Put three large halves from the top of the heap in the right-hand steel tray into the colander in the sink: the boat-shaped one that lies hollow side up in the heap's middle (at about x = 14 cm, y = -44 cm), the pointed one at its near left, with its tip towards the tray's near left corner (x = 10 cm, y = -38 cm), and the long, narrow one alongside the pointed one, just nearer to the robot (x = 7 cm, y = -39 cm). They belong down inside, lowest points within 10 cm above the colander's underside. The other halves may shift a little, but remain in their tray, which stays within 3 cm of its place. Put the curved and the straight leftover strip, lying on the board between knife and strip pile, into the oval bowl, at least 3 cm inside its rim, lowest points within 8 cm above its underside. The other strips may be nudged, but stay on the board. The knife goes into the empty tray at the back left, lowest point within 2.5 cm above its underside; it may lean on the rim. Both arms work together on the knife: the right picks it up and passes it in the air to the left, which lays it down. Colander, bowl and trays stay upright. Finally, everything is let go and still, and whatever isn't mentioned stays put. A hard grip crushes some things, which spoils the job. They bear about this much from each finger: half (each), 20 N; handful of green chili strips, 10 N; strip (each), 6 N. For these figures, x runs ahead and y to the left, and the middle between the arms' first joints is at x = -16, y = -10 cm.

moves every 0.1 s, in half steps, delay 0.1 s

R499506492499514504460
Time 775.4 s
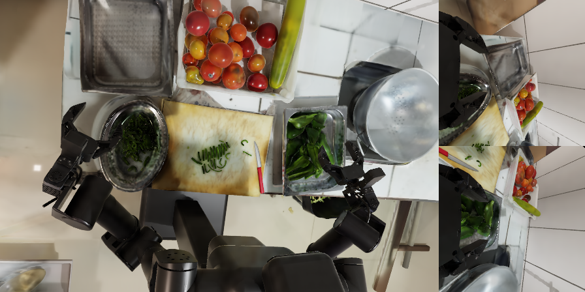C606 R664732222489558581599501513103e636722104 L475734251543559569586498448104e496727146

R495512482497530510460
R487514480498534514460
R485512480498534514461
R487512478498534514475
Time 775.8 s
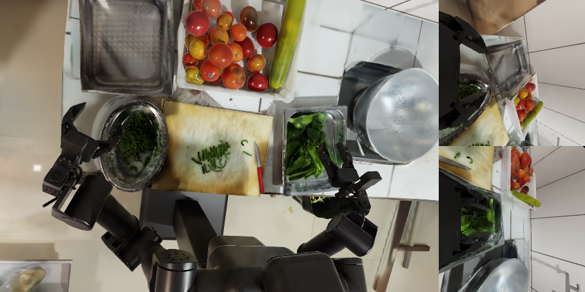C606 R662735220502559581599510490057e628722103 L475734251543559569586498448104e496727146

R502514469495536511485
R505518465492538511494
R505518463490540514500
R502516459486538514500
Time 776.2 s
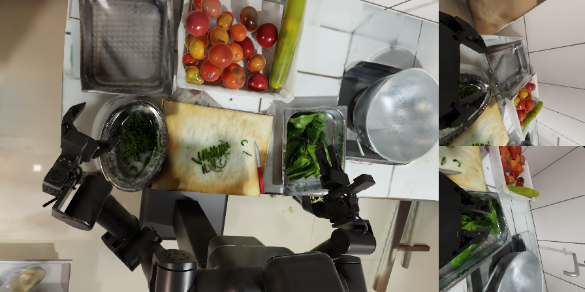C606 R661737215515562577593517468042e627720098 L475734251543559569586498448104e496727146

R500518460482536515500e514498496
R500514462480532515500
R497514466478526517500
R494510471478522517500e541504516
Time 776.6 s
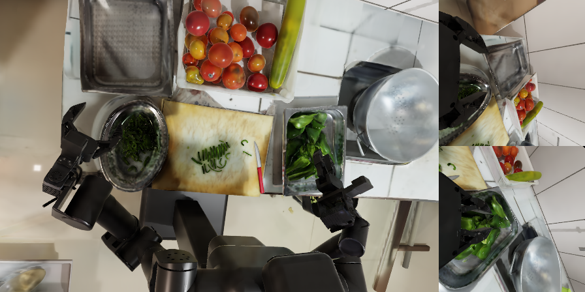C606 R660740208523573565583520448042e630720098 L475734251543559569586498448104e496727146

R494508471476520516500e572488492
R485514464470516516500
R483514464470516518500
R482514460470514516500
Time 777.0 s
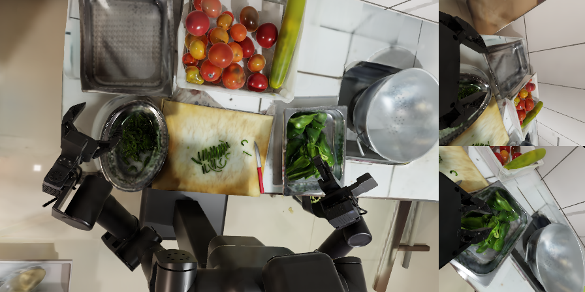C606 R658741201521587545568520430042e650712098 L475734251543559569586498448104e496727146

R481516452468512515500e701348493
R481516450466512517500e662358527
R485514452468512515500
R490510461471512512500
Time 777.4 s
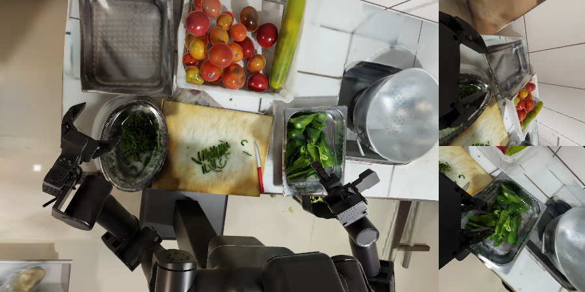C606 R655743193512596524558512419042e681689098 L475734251543559569586498448104e496727146

R491508469477510511500e552436537
R497504478483510509500
R500502486491506505500
R499502492493504505500e518468516
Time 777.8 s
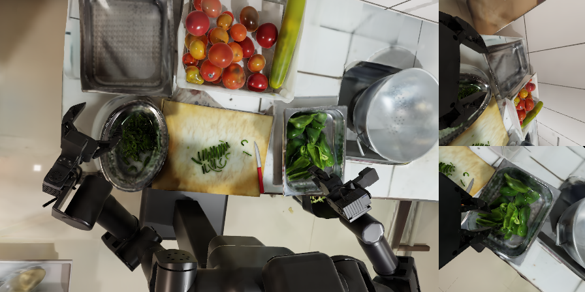C606 R653744188507599511552506415042e690679104 L475734251543559569586498448104e496727146

R496502488491506505500e523460521
R502502488490506501500
R498502488492504503500
R496502488493504505500e514472514
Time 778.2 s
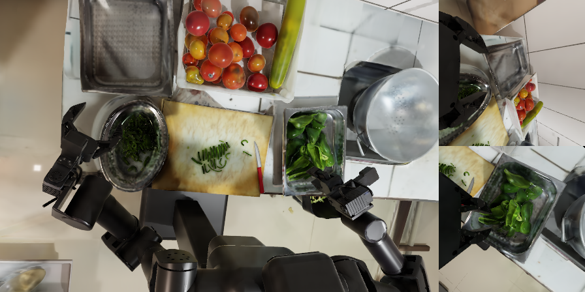C606 R652744185503600504548502412042e693674107 L475734251543559569586498448104e496727146

R499502490491506505500e517464518
R503502492492504501500
hold
hold
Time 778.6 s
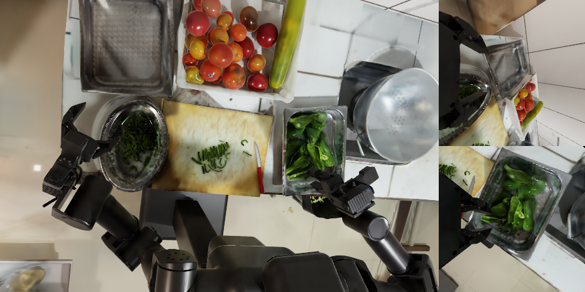C606 R652745184501600500546500411042e695670110 L475734251543559569586498448104e496727146

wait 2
R498530500
R497560505
R497552496
R499538496
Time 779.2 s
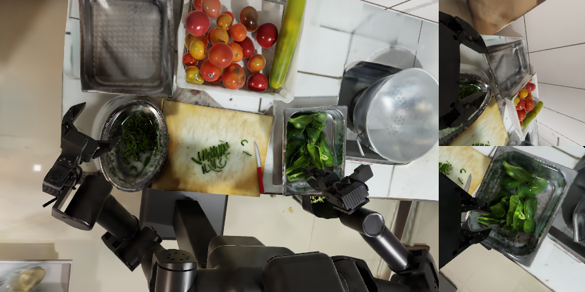C606 R652753184500600500545500411042e696668114 L475734251543559569586498448104e496727146

R500536500e513472534
R502538500e513470536
R501536494
R499520496498498500495
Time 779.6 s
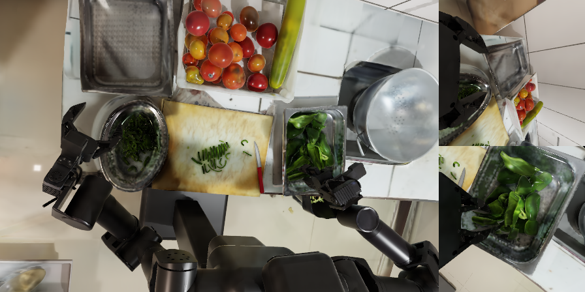C606 R651760185500600500545500411042e698664119 L475734251543559569586498448104e496727146

R500506498500498500495
R500500500500498500490
R500500500500500500490
R500500500500500500490
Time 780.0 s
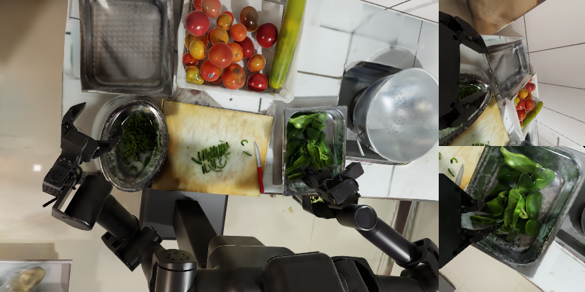C606 R652760185500600500546500411032e699663121 L475734251543559569586498448104e496727146

R500498500500500500490
R500500500500500500490
R498500500500500500490
R498500500500500500490
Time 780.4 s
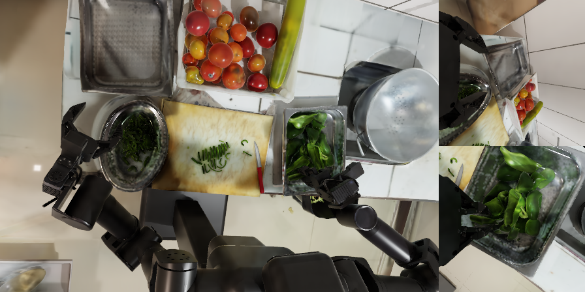C606 R652760185501600500546499411025e699663121 L475734251543559569586498448104e496727146

R500500500500500500490
R500500500500500500495
R500500500500500500495
R500478500500500500495
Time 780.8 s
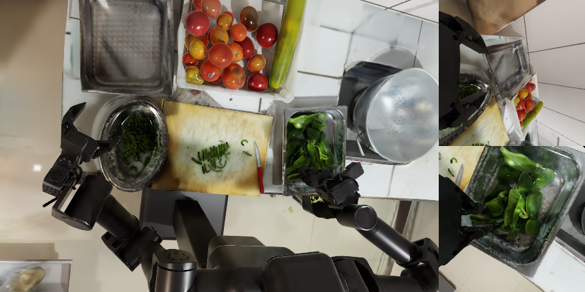C606 R652760185501600500546500411025e698664120 L475734251543559569586498448104e496727146

R500454500500500500505
R499436506
R499428506
R499420506e494500473
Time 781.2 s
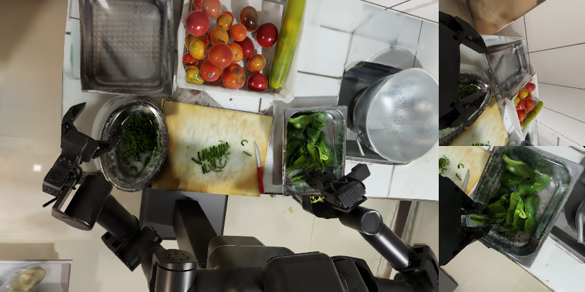C606 R652749184501600498546498411025e697667114 L475734251543559569586498448104e496727146

R499412508e497492482
R503446506
R501482506
hold
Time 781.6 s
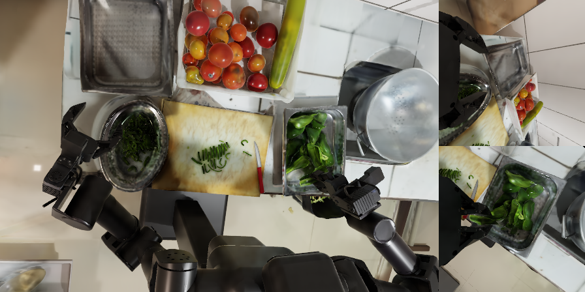C606 R652738185501600500546500411025e696667111 L475734251543559569586498448104e496727146

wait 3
R529496506502498498500
R559492514503496493500
R578490519503500492500
R552492513e501480490
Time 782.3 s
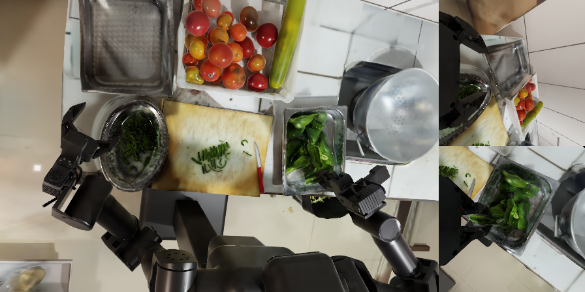C606 R658738186503600501548499412025e695668108 L475734251543559569586498448104e496727146

R552492513503500495500e503472492
R565492513503496492500
R577490515503498492500
R552492513
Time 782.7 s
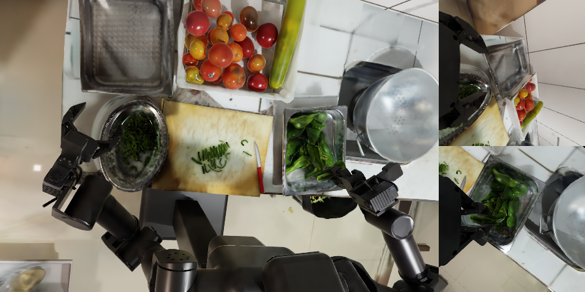C606 R670736189507600503550499413025e695665106 L475734251543559569586498448104e496727146

R552492513501500494500e504480501
R563490515503498492500e505474503
R575490515503498490500
R554494510
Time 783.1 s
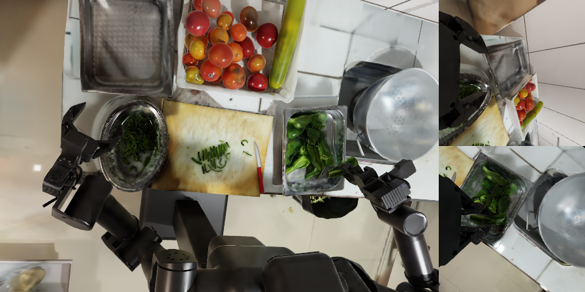C606 R682734192512599505551498414025e695662105 L475734251543559569586498448104e496727146

R552492513501498494500
R563490515503498493500
R576486519503498492500
R553490515503498493500e505478509
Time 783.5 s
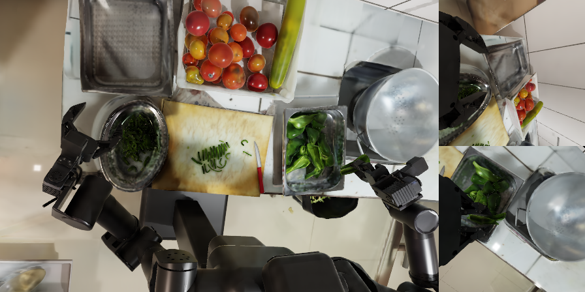C606 R693733194516598506552497415025e695661106 L475734251543559569586498448104e496727146

R553490519503498493500e506476511
R565494513501498492500
R576492519503498492500
R551494515501498494500
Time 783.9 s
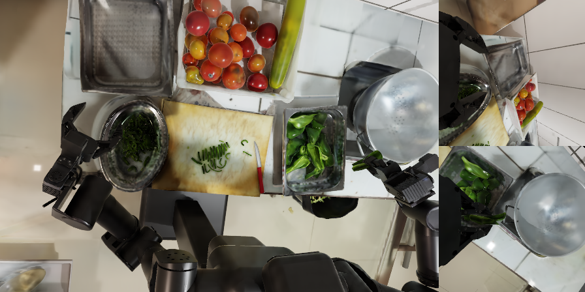C606 R707731198521597509553496416025e696658109 L475734251543559569586498448104e496727146

R549494519501498494500
R558494526503496492500
R571494530505498491500
R548496521503500493500
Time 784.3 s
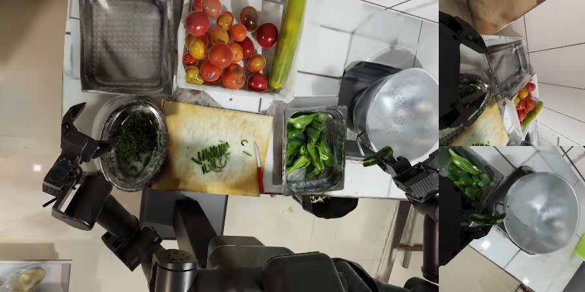C606 R716730202525596511555495416025e698657112 L475734251543559569586498448104e496727146

R546498524501500494500
R556500534503496492500
R566502537503496492500
R542502522
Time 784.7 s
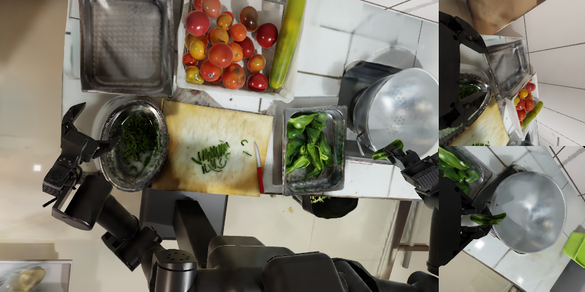C606 R727730208530594513556494417025e699656118 L475734251543559569586498448104e496727146

R540506525501498494500
R552512535503496492500
R560516540501498492500
R538510523
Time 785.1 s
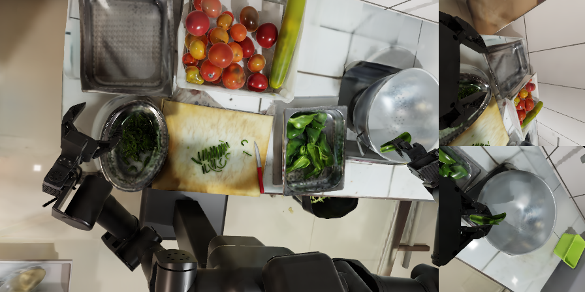C606 R738732216535592516557493418025e700654126 L475734251543559569586498448104e496727146

R533520519499498494500
R542534526501496494500
R544536524499498494500
R537546519
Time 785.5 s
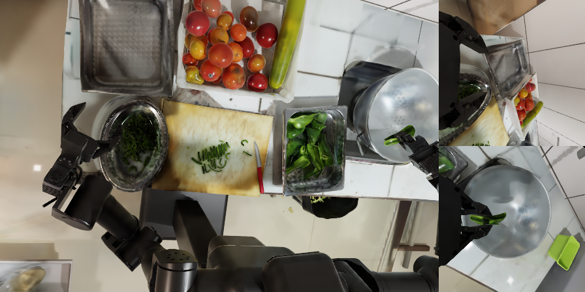C606 R745736220537591518558492419025e700653132 L475734251543559569586498448104e496727146

R535560517499500496500
R530560512
R523564505
R521570505
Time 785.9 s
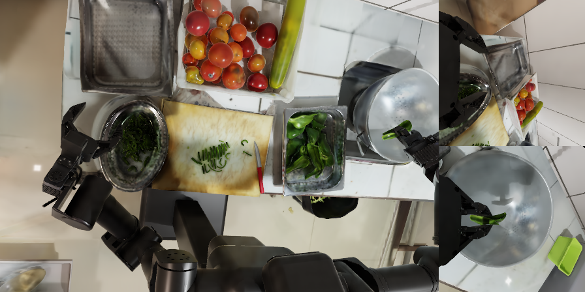C606 R751748225539590519558492419025e699655142 L475734251543559569586498448104e496727146

R518576499
R514552496
R512552496
R514562502
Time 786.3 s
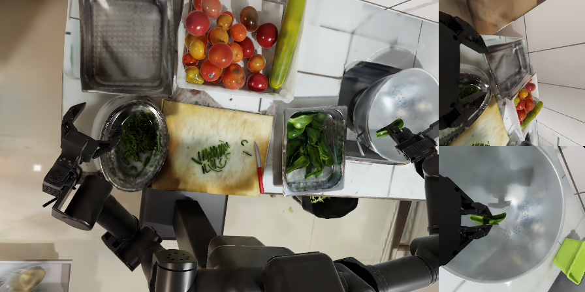C606 R754758226539590518558491419025e698657148 L475734251543559569586498448104e496727146

R514574498
R512556496
R510546497
R510540499
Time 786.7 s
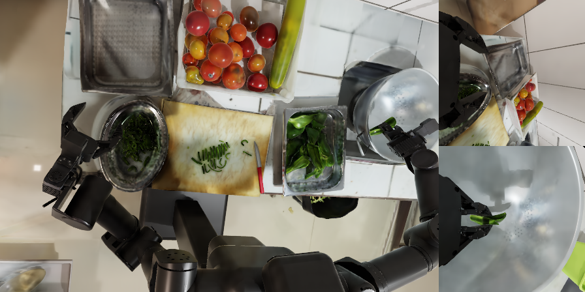C606 R756770227539590518558491419025e695662156 L475734251543559569586498448104e496727146

R508538497
R508532497
R506526499
R506520499
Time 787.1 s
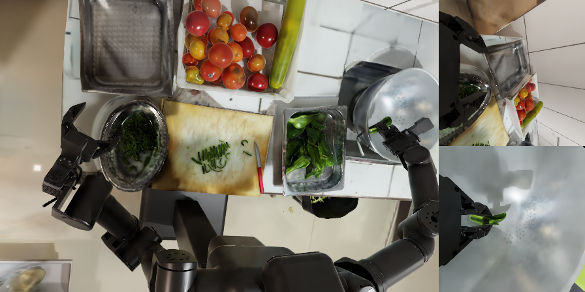C606 R757776227539590518558491419025e693666160 L475734251543559569586498448104e496727146

R506516499
R504512497
R504512497
R504512499
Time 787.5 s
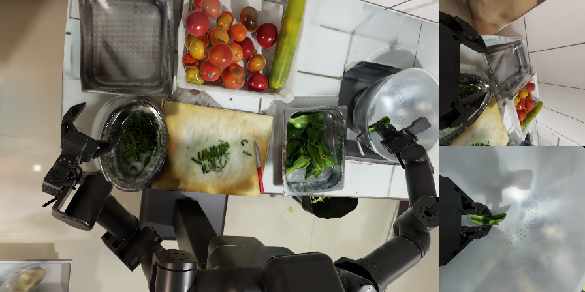C606 R758779227539590518558491419025e691669163 L475734251543559569586498448104e496727146

R502512500
R502510498
R502506498500500498540
R500504498500500498540
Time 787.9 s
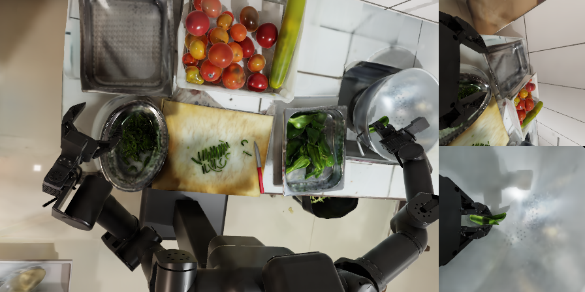C606 R758781228539590518558491419029e690670164 L475734251543559569586498448104e496727146

R500502498500500500534
R503500495500500500516
R503500495500500500506
hold
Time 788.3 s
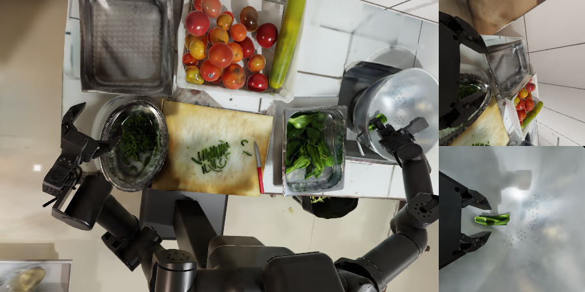C606 R758781228540590518558491419066e691670164 L475734251543559569586498448104e496727146

hold
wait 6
R484452498
R469406496
R463376511
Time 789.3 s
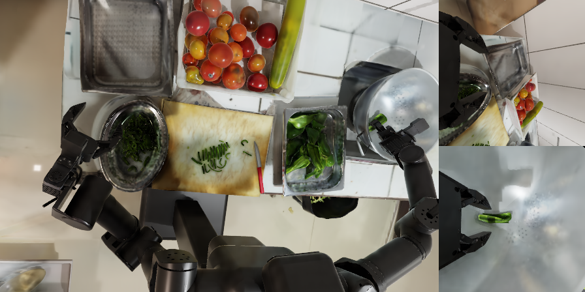C606 R756774224541590515558488419067e694665157 L475734251543559569586498448104e496727146

R456376517507498503500
R455378513
R455380511
R446396502502500502500
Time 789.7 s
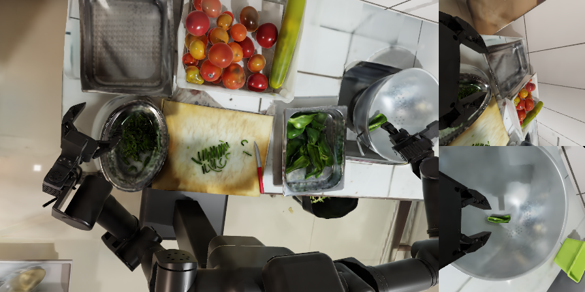C606 R749754224540590516558488420067e699656143 L475734251543559569586498448104e496727146

R436412493
R433440483500500502500
R434462477499500504500
R438474477
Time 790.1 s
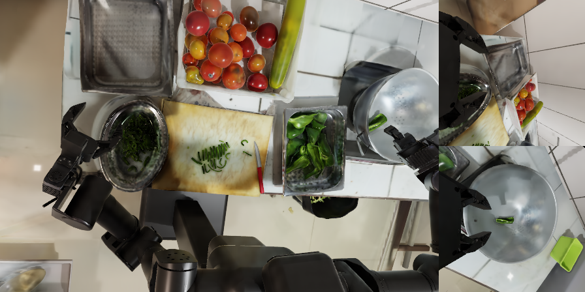C606 R737740220539591514558488419067e700654132 L475734251543559569586498448104e496727146

R438482477498500502500
R434492475496500503500
R431494474496500503500
R453496481
